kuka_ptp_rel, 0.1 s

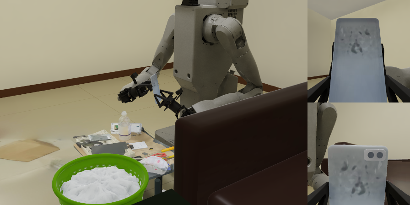R joints -9 -29 36 98 -56 4 88, 352 10 377, -46 76 46, 85 52 0, 74. L joints -31 9 -9 -112 30 -30 56, 334 36 328, 45 -71 54, -85 -53 0, 73. Camera 1364 1494 927, -53 -78 -34, -83 56 0

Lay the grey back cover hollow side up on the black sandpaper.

R: PTP_REL {A1 0.02, A2 0.03, A3 0.01, A4 -0.09, A5 -0.02, A6 0.00, A7 0.06}
R: GRIP(90.0)
L: GRIP(64.2)
